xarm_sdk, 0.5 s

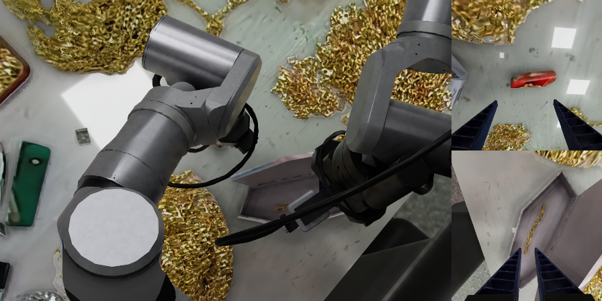R 164 -36 64, 5 22 -97, 97 -23 0, 22. L 366 -14 60, 1 -1 -100, 99 -11 1, 85. Camera 187 169 973, 15 -17 -97, -75 -66 0
right.set_servo_cartesian([163.7, -36.3, 63.9, -179.8, -13.2, 76.5])
right.set_gripper_position(180)
left.set_servo_cartesian([366.3, -14.3, 60.3, 179.3, 0.4, 83.7])
left.set_gripper_position(695)

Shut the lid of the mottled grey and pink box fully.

right.set_servo_cartesian([147.2, -60.3, 73.6, -180.3, -24.4, 90.1])
right.set_gripper_position(220)
left.set_servo_cartesian([339.6, -30.8, 80.6, 177.9, 0.7, 75.7])
left.set_gripper_position(445)
